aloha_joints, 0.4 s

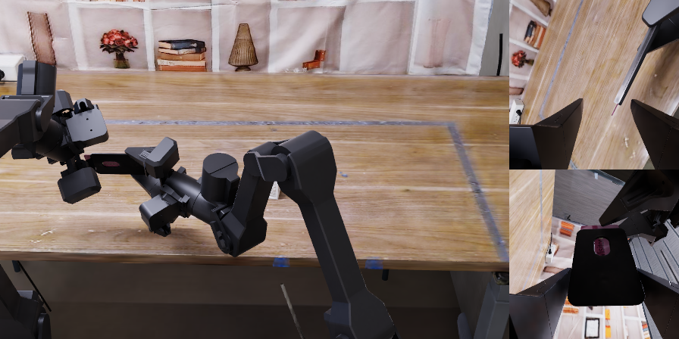R joints 42 122 49 83 -18 -103, 352 133 164, 49 85 17, -33 0 94, 61. L joints 0 71 55 -29 12 68, 351 217 184, 69 -21 -70, -71 -38 -59, 49. Camera -656 -101 855, 82 2 -57, 2 -100 0
[0.006, 1.236, 0.958, -0.515, 0.216, 1.182, 0.57, 0.730, 2.123, 0.857, 1.449, -0.318, -1.803, 0.70]

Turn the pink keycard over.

[0.047, 1.399, 1.205, -0.840, 0.285, 1.454, 0.36, 0.730, 2.123, 0.858, 1.449, -0.318, -1.803, 0.46]
